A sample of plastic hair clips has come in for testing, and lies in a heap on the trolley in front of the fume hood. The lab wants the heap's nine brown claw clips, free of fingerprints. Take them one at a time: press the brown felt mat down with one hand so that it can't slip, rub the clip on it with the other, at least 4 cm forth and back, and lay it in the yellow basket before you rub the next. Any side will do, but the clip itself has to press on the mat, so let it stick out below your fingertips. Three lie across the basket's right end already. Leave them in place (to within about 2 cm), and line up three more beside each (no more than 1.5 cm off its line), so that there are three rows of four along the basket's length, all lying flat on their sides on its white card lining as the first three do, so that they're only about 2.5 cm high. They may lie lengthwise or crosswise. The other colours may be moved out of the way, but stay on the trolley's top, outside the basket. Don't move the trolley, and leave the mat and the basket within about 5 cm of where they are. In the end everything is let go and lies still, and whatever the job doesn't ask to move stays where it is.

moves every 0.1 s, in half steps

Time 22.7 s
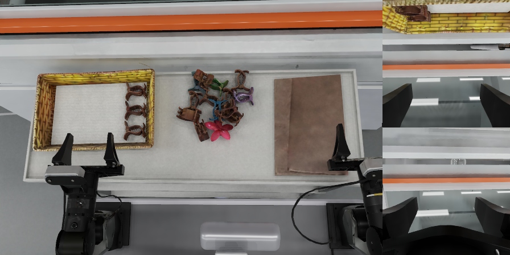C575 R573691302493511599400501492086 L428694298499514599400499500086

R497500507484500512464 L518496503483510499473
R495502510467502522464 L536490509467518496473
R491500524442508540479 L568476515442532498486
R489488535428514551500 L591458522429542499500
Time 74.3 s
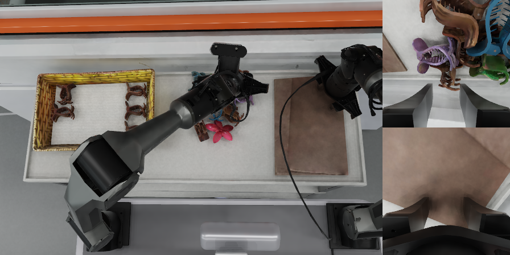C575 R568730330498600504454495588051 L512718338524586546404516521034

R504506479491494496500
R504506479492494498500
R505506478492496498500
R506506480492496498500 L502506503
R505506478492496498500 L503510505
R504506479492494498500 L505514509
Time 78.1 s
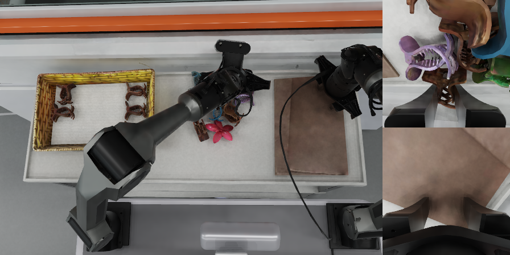C575 R568730330498600504454495588051 L513722342522587545403514522021

R506504480492496498500 L506408487501500495490
R505504478492496498500 L514410480499500494490
R504504479492496498500 L549438447487500482490
R504504479491494496500 L584464419477500474490
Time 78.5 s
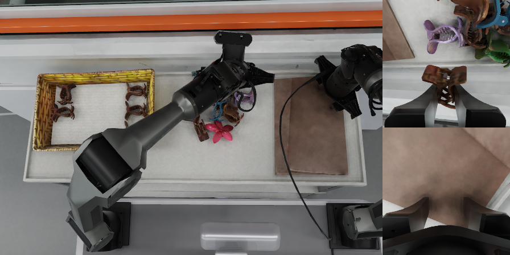C575 R568730330498600504454495588051 L514711340524587544403516520021

R504504479492494498500 L613484394469500468490
R505504478492496498500 L624490385465500465490
R506504480492496498500 L622512389469498472490
R505504478492496498500 L615532393473498479490
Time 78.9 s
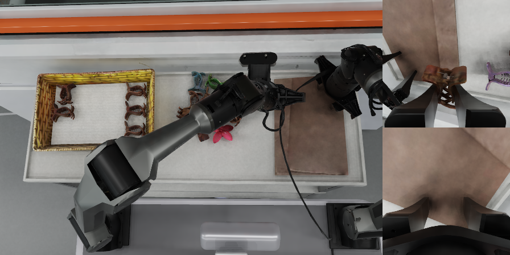C575 R568730330498600504454495588051 L534711321539588527408536515021

R504504479491494496500 L595552410484498486490
R504504479491494496500 L579560429494498490490
R505504478492496498500 L552556462498498489490
R506504480492496498500 L527554486500498493490
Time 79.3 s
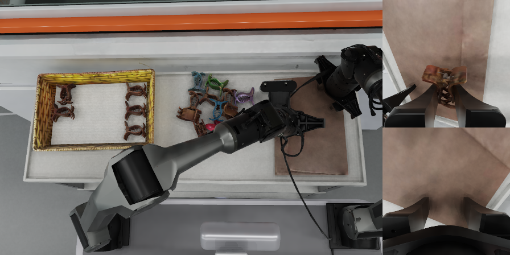C575 R568730330498600504454495588051 L545720310541589522409539513021

R506504480492496498500 L510542501501500495490
R505504478492496498500 L504534507501500495490
R504504479491494496500 L506516506503500493490
R504504479492494498500 L506508506501498495490
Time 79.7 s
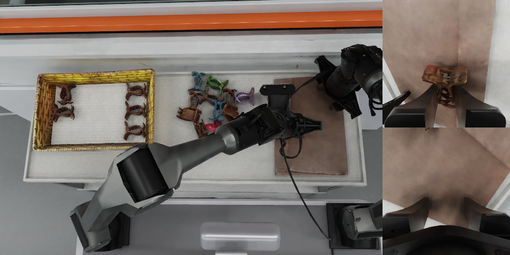C575 R568730330498600504454495588051 L545726310542588523409540513021

R505504478492496498500 L502510503
R506504480492496498500 L501508502
R504504479492496498500 L501508502
R504504479492496498500 L501508502
R504506479492494498500 L501508502
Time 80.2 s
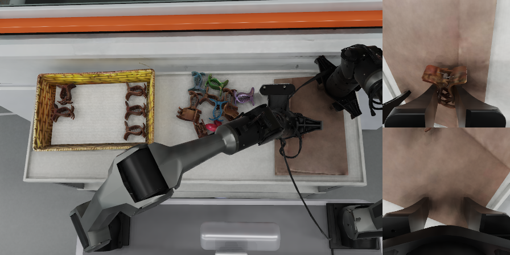C575 R568730330498600504454495588051 L545726311542588523409540513021

R505506478491496496500 L500508500
R505506478492496498500 L499508498
R505506478492496498500 L499508498
R505506478491496496500 L498506497
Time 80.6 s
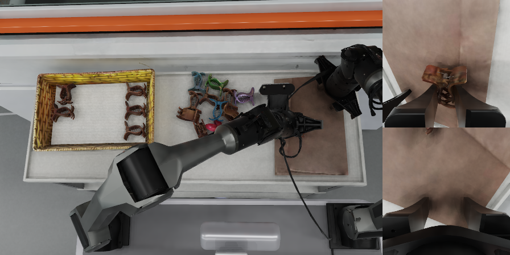C575 R568730330498600504454495588051 L546726311543587523410541513021

R504506479492494498500 L498506497
R505506478492496498500 L498506497
R505506478492496498500 L509506473498506501490
R505506478491496496500 L522508452498512501490
R504506479491494496500 L533506424498518501490
R505506478492496498500 L543508397499524503490
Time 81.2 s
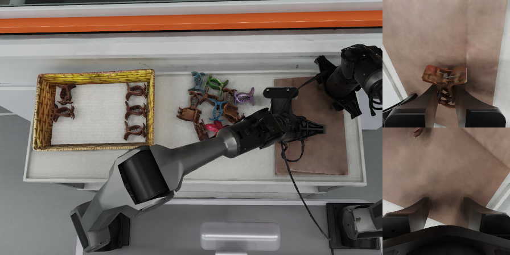C575 R568730330498600504454495588051 L549726307545586522411542518021

R506506480492496498500 L541510386498524504490
R506506480492496498500 L536508394498522504490
R504506479492494498500 L519510428498514504490
R504506479492496498500 L508510455496508505490
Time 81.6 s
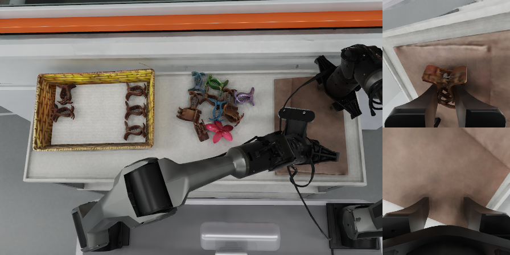C575 R568730330498600504454495588051 L554726294548586518414543527021

R504506479492496498500 L489510502496498505490
R505506478491496496500 L476508533498490504490
R505508478492496498500 L463508562498484504490
R505508478492496498500 L450508591498476504490
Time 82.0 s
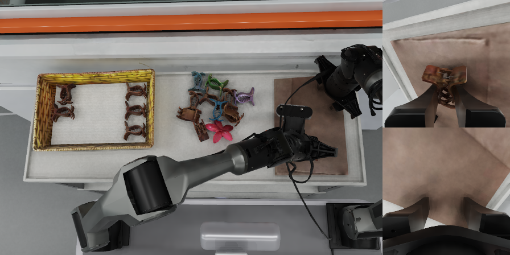C575 R568730330498600504454495588051 L553726299548586519413543523021

R505508478492496498500 L443510598497476507490
R504508479492496498500 L443510591497476507490
R504508479492496498500 L460510554499486505490
R504508479492494498500 L475510524499492505490
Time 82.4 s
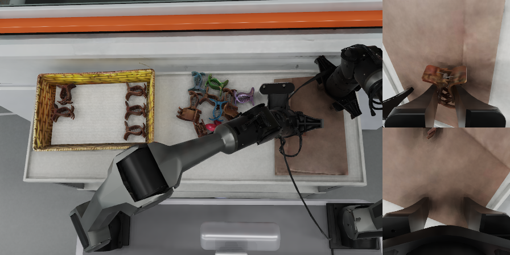C575 R568730330498600504454495588051 L546726312545586524411544513021

R505508478491496496500 L478480506499498505490
R505508478492496498500 L475452501
R505508478492496498500 L468416498
R505508478492496498500 L468380498
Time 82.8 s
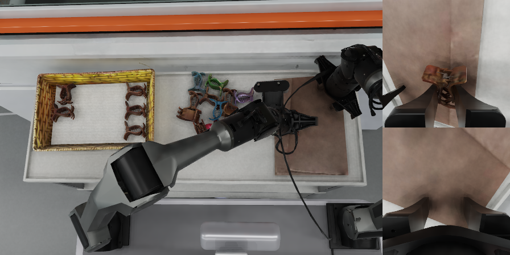C575 R568730330498600504454495588051 L541723312540589522408539510021

R504508479492496498500 L440372509509500499490
R504508479492496498500 L403384521514498503490
R504508479492494498500 L363416532516496511490
R505508478492496498500 L338442538516494518490
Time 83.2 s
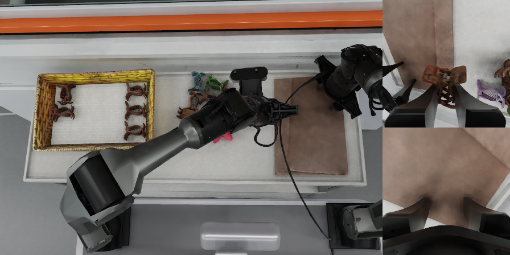C575 R568730330498600504454495588051 L525708314537589526407536509021

R505506478491496496500 L327458539515494521490
R504506479492496498500 L325466539513494522490
R505506478492496498500 L325474539512494523490
R505506478491496496500 L323484540508496525490
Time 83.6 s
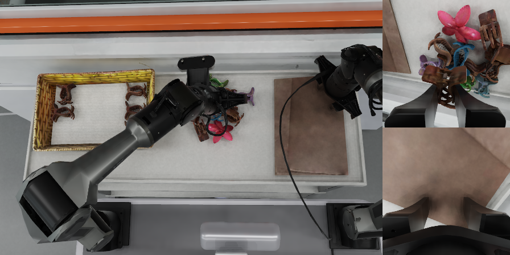C575 R568730330498600504454495588051 L499703320527591532404527505020

R504506479492496498500 L322490538504496526490
R505506478492496498500 L321494536501496525490
R505506478492496498500 L323496535498498524490
R505506478492496498500 L323498532496498524490
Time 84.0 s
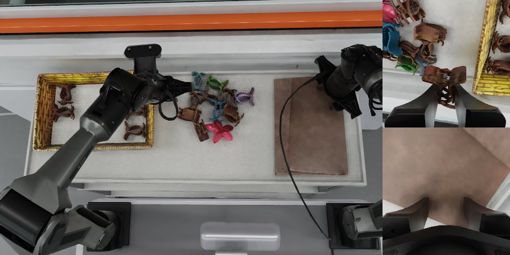C575 R568730330498600504454495588051 L465702328513593535401514501020

R504504479492494498500 L327500530492498521490
R504504479491494496500 L327500528490498518490
R505504478491496496500 L327500528488500514490
R505504478492496498500 L329496531487500513490
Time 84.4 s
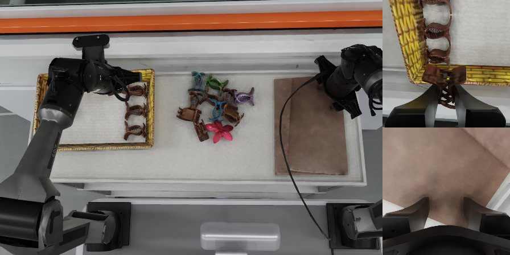C575 R568730330498600504454495588051 L435702333504595532400505498020

R505504478492496498500 L341510531486502511490
R505504478492496498500 L353524528486500508490
R505504478491496496500 L407554517489502505490
R505504478491496496500 L454576509491502501490
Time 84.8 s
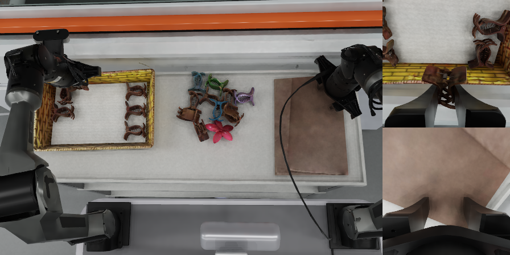C575 R568730330498600504454495588051 L412707336499597526400500496020

R505504478492496498500 L491580508
R506502480492496498500 L501578506
R505502478491496496500 L503548505
R505502478491496496500 L503524505
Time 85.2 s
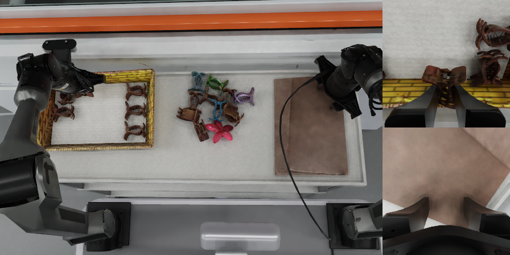C575 R568730330498600504454495588051 L412718336499597525400500497020

R505502478492496498500 L503506505
R505502478492496498500 L503502505
R505502478491496496500 L504504502
R505502478491496496500 L504504502
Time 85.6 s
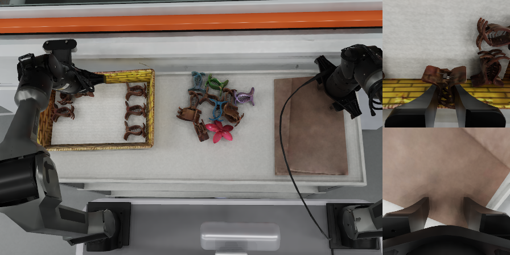C575 R568730330498600504454495588051 L412718337499597525400500497020

R505502478492496498500 L504502502
R506502480492496498500
R505502478491496496500 L500496504
R505500478492496498500 L501496502
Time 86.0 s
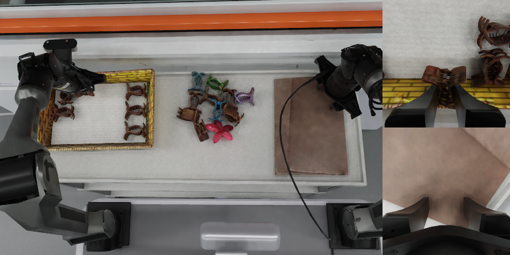C575 R568730330498600504454495588051 L412718337499597525400500497020

R505500478492496498500
R505500478491496496500
R505500478491496496500
R505500478492496498500
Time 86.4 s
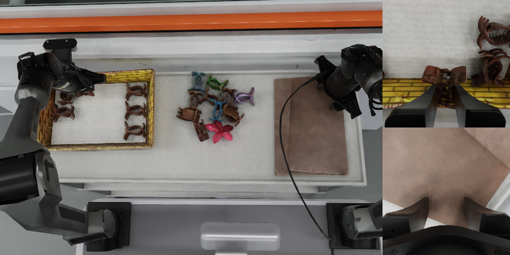C575 R568730330498600504454495588051 L412718337500597524400500497020

R505500478492496498500
R505500478491496496500
R505500478491496496500
R505500478492496498500 L500518500503502498490
R505500478492496498500 L500534500506502494490
R505500478491496496500 L500548500504502495490
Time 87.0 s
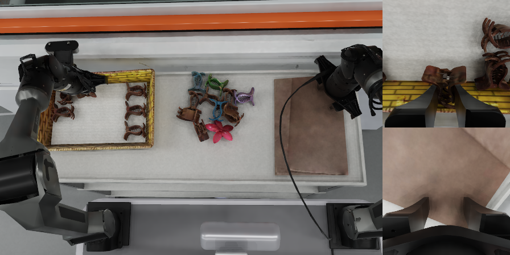C575 R568730330498600504454495588051 L413721337502597525400502498020

R505500478491496496500 L497552502
R505500478492496498500 L497536502
R506500480492496498500 L495520503
R505500478491496496500 L494508501
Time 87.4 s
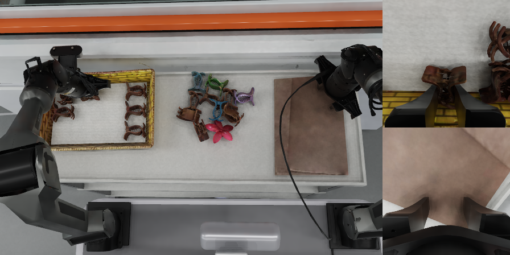C575 R568730330498600504454495588051 L413726337503597525400503499020

R505500478491496496500 L496506500
R505498478492496498500 L496506500
R505498478492496498500 L496506500
R505500478491496496500 L497506499
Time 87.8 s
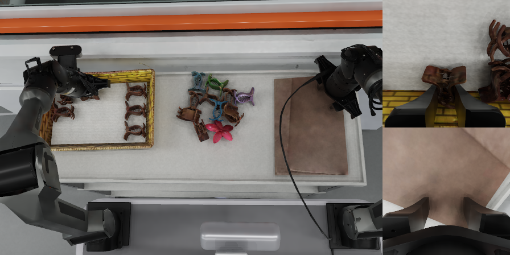C575 R568730330498600504454495588051 L413726337503596526400503499020

R505500478491496496500 L497504499
R505498478492496498500 L498504497
R505498478492496498500 L498504497
R505498478491496496500 L499504498500500500514
R505500478491496496500 L499504498500500500509
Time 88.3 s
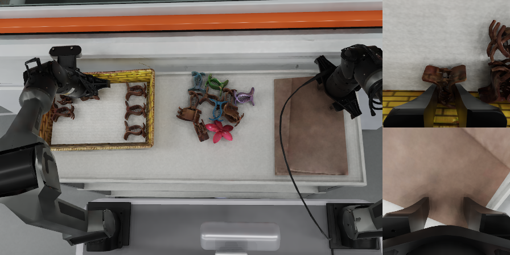C575 R568730330498600504454495588051 L412726337503596526400503499026

R505500478492496498500 L499504498500500500506
R505500478492496498500
R505500478491496496500 L501496502
R505500478491496496500 L501496502
R505500478492496498500 L501496502
R505500478492496498500 L501496502
R505500478491496496500 L500468500
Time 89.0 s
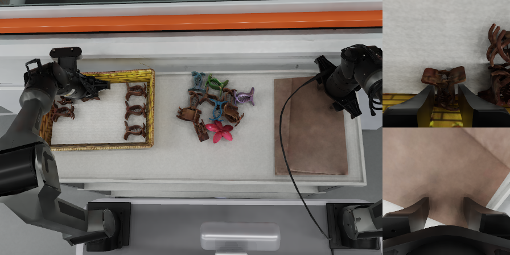C575 R568730330498600504454495588051 L412727337503596526400503499029

R505500478491496496500 L501442497
R505500478492496498500 L500408493
R506500480492496498500 L500390488
R505500478491496496500 L521394478497500502500
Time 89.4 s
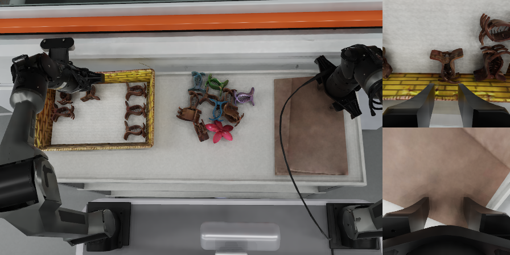C575 R568730330498600504454495588051 L413713337503596528400504499029

R505500478491496496500 L544404469493502504500
R505500478492496498500 L591442457492506507540
R506500480492496498500 L624472450491510508540
R505500478491496496500 L643494446495512510533
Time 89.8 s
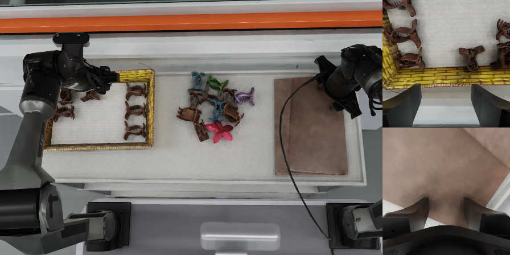C575 R568730330498600504454495588051 L429703332502596526400501504068

R505502478491496496500 L643504443496510512513
R505502478492496498500 L642504444500510512500
R505502478492496498500 L638504446503510512500
R505502478491496496500 L638502449506510510500
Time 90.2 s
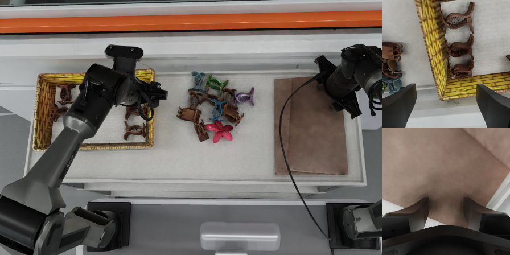C575 R568730330498600504454495588051 L455703323501596527401497512076

R505502478491496496500 L636502450511510510500
R505502478492496498500 L623512456512508509500
R505502478492496498500 L614520464512508509500
R505502478491496496500 L572542487511504507500
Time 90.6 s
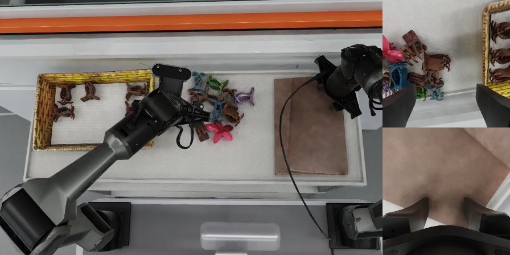C575 R568730330498600504454495588051 L477705314501595532402495518076

R505502478491496496500 L535558504509502506500
R505502478492496498500 L508564514506502506500
R506502480492496498500 L497566514504502507500
R505502478491496496500 L493542511504502507500
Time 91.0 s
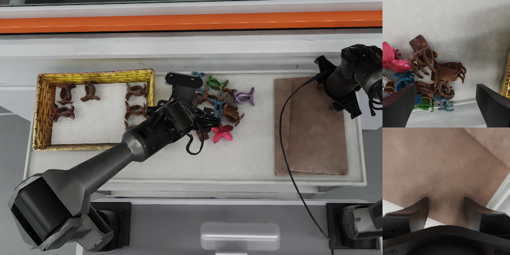C575 R568730330498600504454495588051 L480715314501594533402495518076

R505502478491496496500 L492522510504502507500
R505504478492496498500 L491508508504502507500
R505504478492496498500 L491506508502502508500
R505504478491496496500 L490506506502502508500
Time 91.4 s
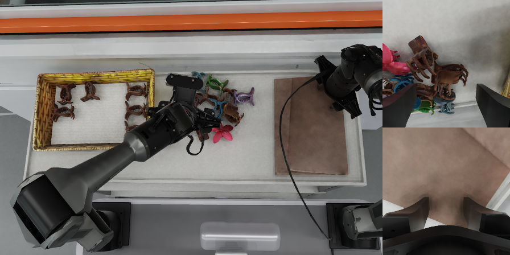C575 R568730330498600504454495588051 L480716315501594534402495518076

R505504478492496498500 L490506506502502508500
R505504478492496498500 L491504505502502508500
R505504478491496496500 L494502501
R505504478491496496500 L496502500
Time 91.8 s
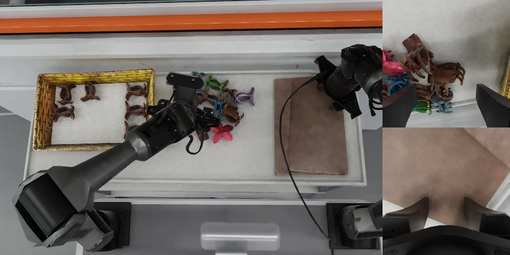C575 R568730330498600504454495588051 L479716316499594535402492518076

R505504478492496498500
R506504480492496498500 L498500497
R505504478491496496500 L498500497
R505504478491496496500
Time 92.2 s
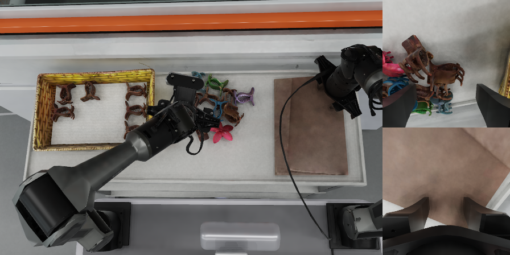C575 R568730330498600504454495588051 L479716316498594535402491519076

R505506478492496498500
R505506478492496498500
R505506478492496498500
R505506478492496498500 L499506503
R505506478492496498500 L500510504
R504506479491496496500 L500516507
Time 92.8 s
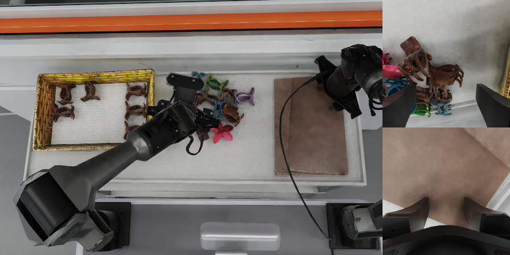C575 R568730330498600504454495588051 L479717316498594535402491519076

R504506479491494496500 L501518509
R505506478492496498500 L501516506
R506506480492496498500 L499520505
R506506480492496498500 L496526505
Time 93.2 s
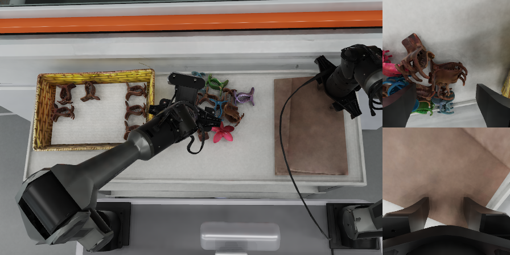C575 R568730330498600504454495588051 L480718317499593536402492519076

R505506478492496498500 L494530506
R504506479491494496500 L490534503
R504508479491494496500 L500500500500500500500
R505508478492496498500 L500500500
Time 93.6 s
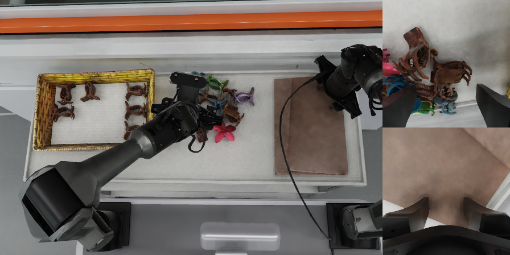C575 R568730330498600504454495588051 L481719318500593537402493519076

R506506480492496498500
R505508478491496496500 L502498503
R505508478492496498500 L505496504502500496460
R505508478492496498500 L505496504502500496460
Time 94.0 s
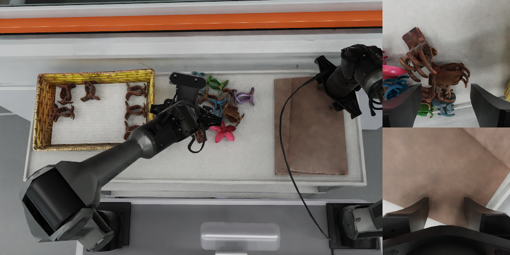C575 R568730330498600504454495588051 L480719318499593536402492519052

R505508478492496498500 L503496505502500496460
R504508479492494498500 L505496504502500496460
R504508479491494496500 L505496504501500497472
R505508478491496496500 L502496503501500497491
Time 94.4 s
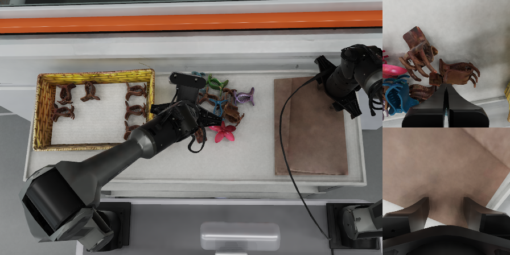C575 R568730330498600504454495588051 L481719318500593537402492519000

R505508478492496498500 L502496503
R506508480492496498500 L504496502
R505508478491496496500 L503498501
R505508478492496498500
R505508478492496498500
R505510478491496496500
R504510479492496498500
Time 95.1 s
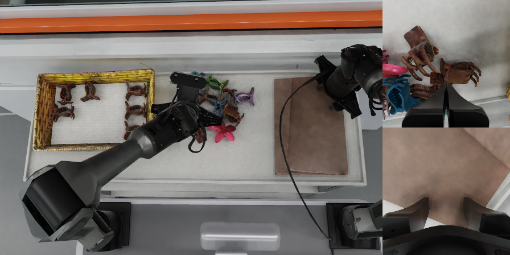C575 R568730330498600504454495588051 L481719318500593537402493519000

R505510478492496498500
R505510478492496498500
R505510478492496498500
R505510478491494496500
R504510479492494498500 L499470494
R505510478492496498500 L498444485
R505508478492496498500 L471442506485470495540
R504508479491494496500 L444454527470440490540
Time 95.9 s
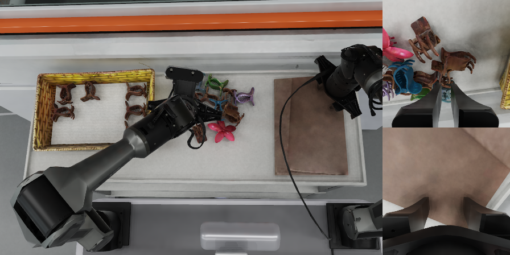C575 R568730330498600504454495588051 L480711319501594535401497511022

R504508479492494498500 L428478546459422483533
R505508478492496498500 L423500551454420481513
R506508480492496498500 L436512541458432481500
R505508478491496496500 L452514529465446481500
